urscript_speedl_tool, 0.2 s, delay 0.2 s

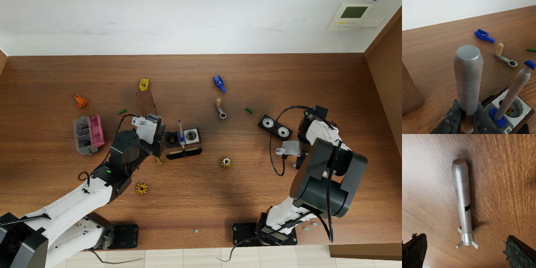R 395 826 277, 39 91 -15, 36 0 93, 67. L -116 711 358, 43 36 83, 89 -3 -45, 12. Camera 878, 1 90 43, 100 -2 0

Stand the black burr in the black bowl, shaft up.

speedl(in_tool([0.000, 0.000, 0.000, 0.00, 0.00, 0.00]), a=5) # right
rq_move(77) # right
speedl(in_tool([-0.020, 0.016, 0.027, -0.09, 0.08, 0.07]), a=5) # left
rq_move(255) # left
